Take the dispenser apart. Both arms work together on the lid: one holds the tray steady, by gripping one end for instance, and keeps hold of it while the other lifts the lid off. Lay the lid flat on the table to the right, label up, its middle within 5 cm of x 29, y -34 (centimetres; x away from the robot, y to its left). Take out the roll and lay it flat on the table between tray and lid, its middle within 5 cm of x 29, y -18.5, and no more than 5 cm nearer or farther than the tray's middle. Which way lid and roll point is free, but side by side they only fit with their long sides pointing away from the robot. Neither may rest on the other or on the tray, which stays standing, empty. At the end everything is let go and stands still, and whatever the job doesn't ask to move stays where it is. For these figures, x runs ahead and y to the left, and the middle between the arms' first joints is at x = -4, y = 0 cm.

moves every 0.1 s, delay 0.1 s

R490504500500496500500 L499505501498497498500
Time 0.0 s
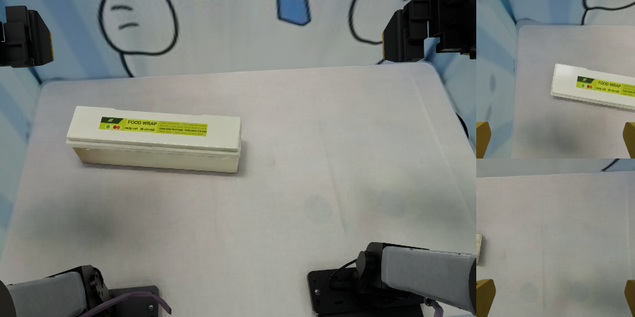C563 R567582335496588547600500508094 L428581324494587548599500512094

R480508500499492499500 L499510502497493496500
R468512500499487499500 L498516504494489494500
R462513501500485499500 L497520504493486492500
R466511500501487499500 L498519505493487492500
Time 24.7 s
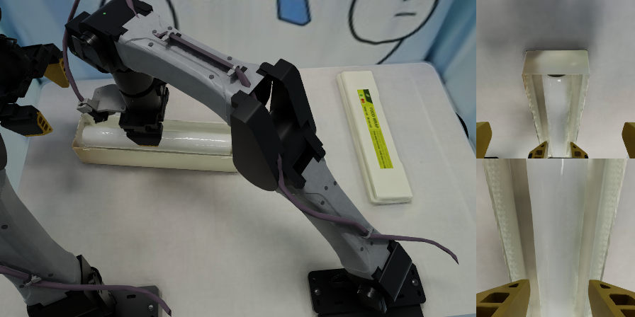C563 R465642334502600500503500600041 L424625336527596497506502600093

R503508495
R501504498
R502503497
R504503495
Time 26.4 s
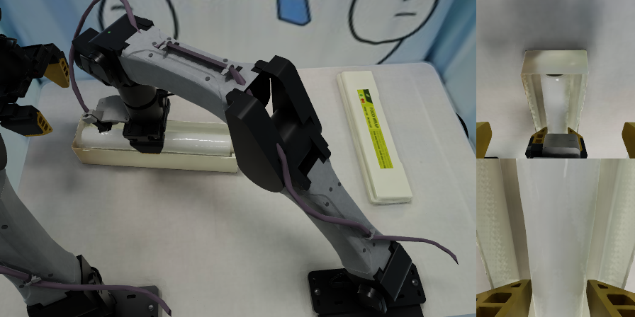C563 R464647334500600500503500600039 L424625336527596497506502600093

R505515495496501498495
R505515495496501498508
R505515495496501497500
R505515495496501497500
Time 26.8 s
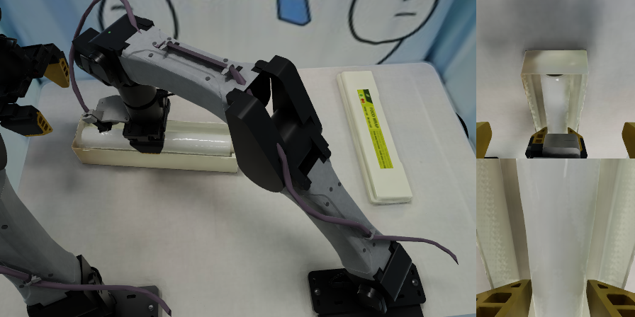C563 R464647334500600500503500600039 L424625336527596497506502600093

R505515495497501498500
R505515495497501498500
R505515495496501497500
R505515495496501497500
R505515495496501497500
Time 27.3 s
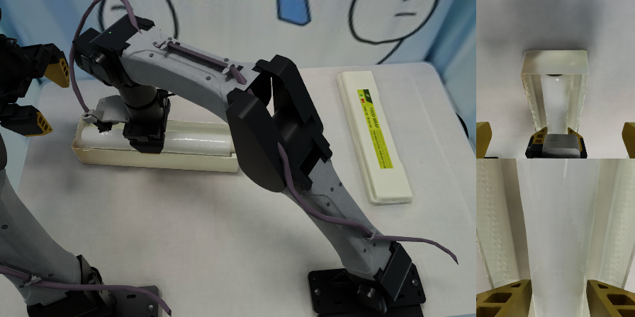C563 R464647334500600501503499600039 L424625336527596497506502600093

R505515495496501497500
R505515495496501497500
R505515495496501497500
R505515495496501497500
R505515495496501497500
R505515495496501497490
R505515495496501497490
R505515495496501497490
R505514495496501497490
R505514495496501497490
R505514495497501497490
R505514496497501497490
R499504500498501499490
R494493505501501500490
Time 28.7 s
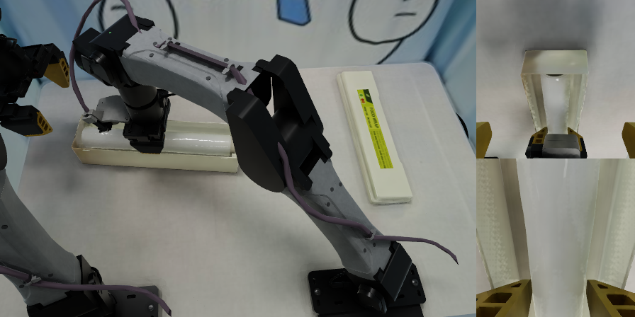C563 R464647334500600501503499600038 L424625336527596497506502600093

R492488506
R492484507502501502490
R493477507505501503490
R494471507508501503490
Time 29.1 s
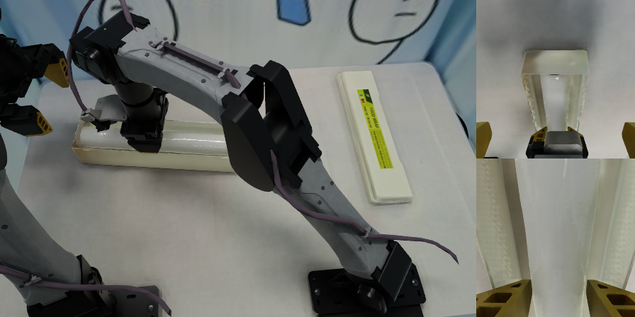C563 R464647334502600498503502600038 L424625336527596497506502600093

R495463507510501503490
R496455507512500503490
R498448507511501503490
R501443506510501503490
